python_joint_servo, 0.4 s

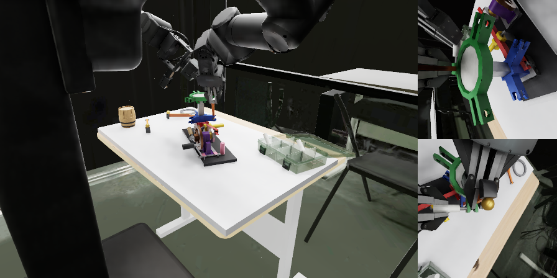R joints 137 -138 -103 -124 -95 43 -59, 306 -13 169, 38 31 -87, 62 -78 0, 14. L joints 116 123 77 -127 -109 -19 -27, 343 39 191, 46 -59 -66, 78 62 -1, 8. Camera -279 -695 402, 59 71 -40, 77 -64 0
right.servo_j([2.387, -2.415, -1.796, -2.157, -1.653, 0.746, -1.029])
right.gripper.move(0.014)
left.servo_j([2.020, 2.155, 1.336, -2.208, -1.908, -0.338, -0.470])
left.gripper.move(0.008)

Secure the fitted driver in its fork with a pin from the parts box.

right.servo_j([2.374, -2.441, -1.799, -2.126, -1.661, 0.754, -1.026])
right.gripper.move(0.000)
left.gripper.move(0.000)
